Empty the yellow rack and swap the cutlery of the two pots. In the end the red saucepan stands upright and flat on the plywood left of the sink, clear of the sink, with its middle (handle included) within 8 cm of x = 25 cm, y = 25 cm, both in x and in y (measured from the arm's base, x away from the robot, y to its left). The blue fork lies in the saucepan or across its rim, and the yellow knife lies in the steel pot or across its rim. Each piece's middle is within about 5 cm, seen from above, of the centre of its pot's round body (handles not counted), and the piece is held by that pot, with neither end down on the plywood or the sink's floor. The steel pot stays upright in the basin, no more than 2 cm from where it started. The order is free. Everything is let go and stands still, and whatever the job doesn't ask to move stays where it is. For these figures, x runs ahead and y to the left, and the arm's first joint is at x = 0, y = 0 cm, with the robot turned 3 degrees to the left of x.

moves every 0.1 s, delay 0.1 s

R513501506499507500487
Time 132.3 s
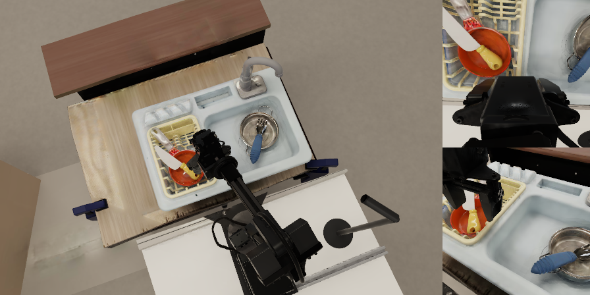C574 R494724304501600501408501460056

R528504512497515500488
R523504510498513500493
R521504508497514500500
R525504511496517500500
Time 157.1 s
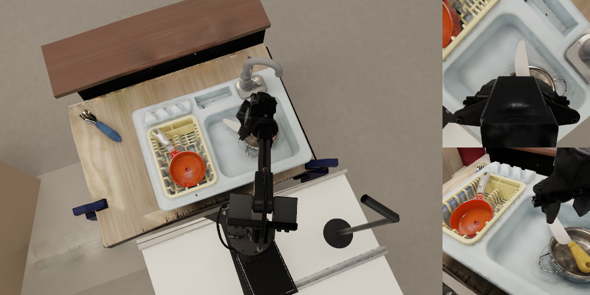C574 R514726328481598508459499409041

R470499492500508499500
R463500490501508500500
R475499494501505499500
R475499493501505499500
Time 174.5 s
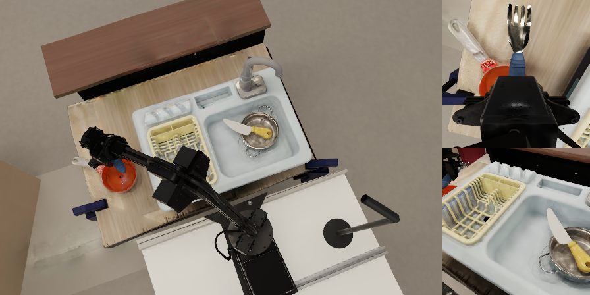C574 R434740309500600501423500437022

R506501481501503501490
R505505485
R505505486500501500490
R504504489
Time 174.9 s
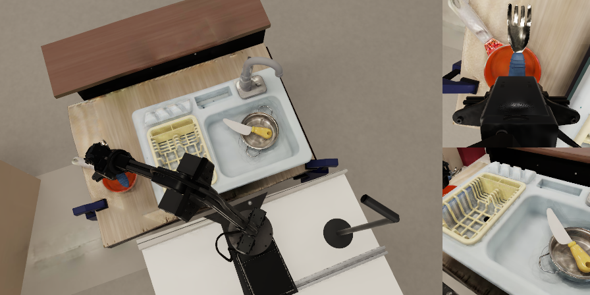C574 R437742302499600501419500441022

R502503491
R502503491500501500490
R502502491
R501502492
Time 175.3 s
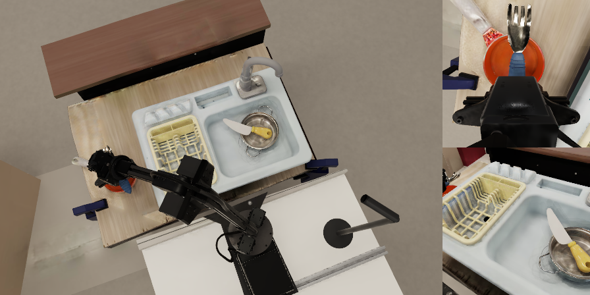C574 R438744298500600501418501443022

R502502493501500501490
R501501494
R500499496
R500499498
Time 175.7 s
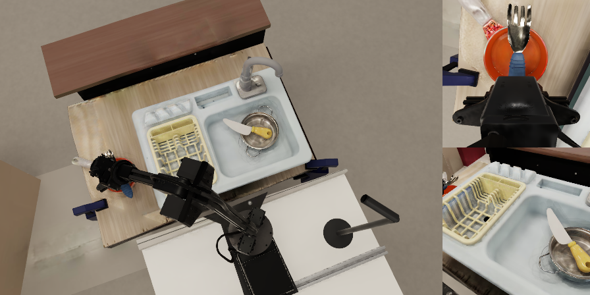C574 R439745297500600501418500443022

hold
hold
hold
hold
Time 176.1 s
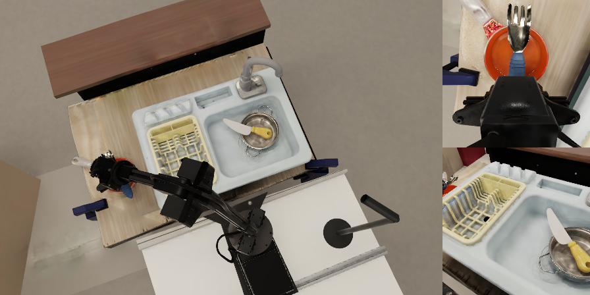C574 R439745296499600502418500443022

hold
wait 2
R499503500
R500506500
R501508500
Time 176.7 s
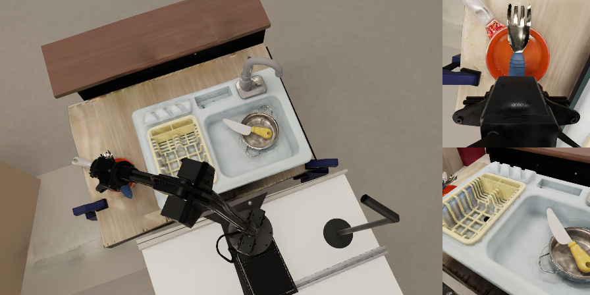C574 R438745296498600502418499443022

R501509500
R501510500
R502511499
R502508499
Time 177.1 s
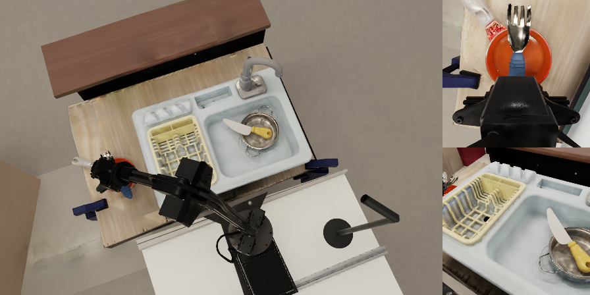C574 R438747296497600502418499443022

R501504500
R501503500
R501503500
R501502500
R501502500
hold
R501501500499501499518
R500501500500500500518
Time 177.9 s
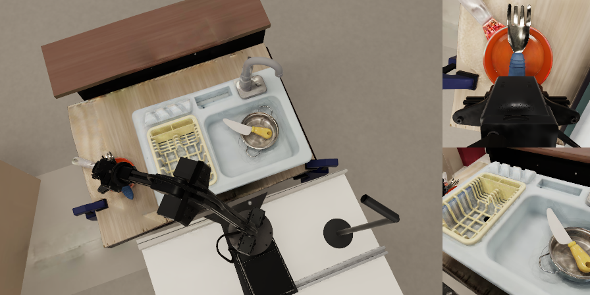C574 R438748296498600502418500443024

R500500500500500500516
hold
hold
hold
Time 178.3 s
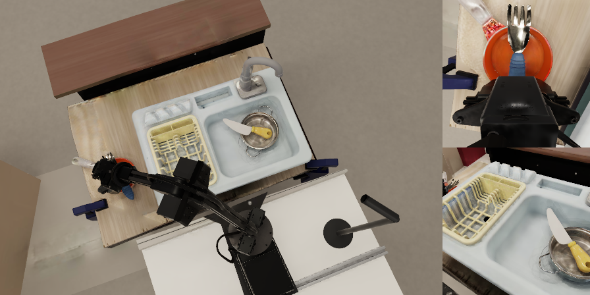C574 R438748296498600502418500443039

hold
R501487500
R500474500
R502460500
R502450502
R512451505
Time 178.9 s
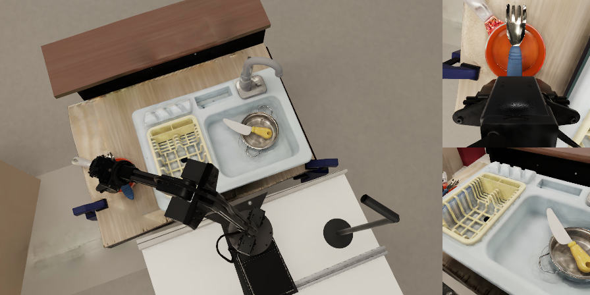C574 R440737296500600501418501443039

R523455508
R530465509
R532476510
R530483508
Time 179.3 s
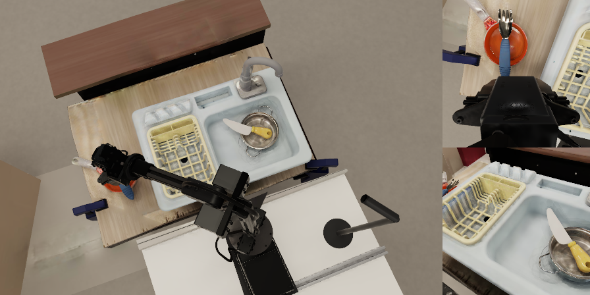C574 R447723298497600502418499443039

R519490505
R516492504
R517492503
R517491504
